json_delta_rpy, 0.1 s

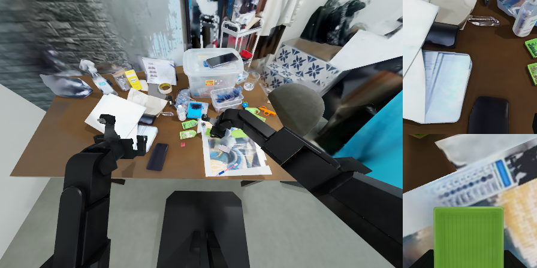R 561 -40 18, 12 32 -94, 95 -30 2, 50. L 421 280 202, 77 1 -64, 0 -100 -1, 99. Base. Camera 219 23 590, 50 0 -87, 2 -100 0

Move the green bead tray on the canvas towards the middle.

{"right": {"position": {"x": 0.6, "y": 0.1, "z": 1.6}, "rotation": {"roll": 0.3, "pitch": -0.1, "yaw": 0.0}, "grip": 0.40}}
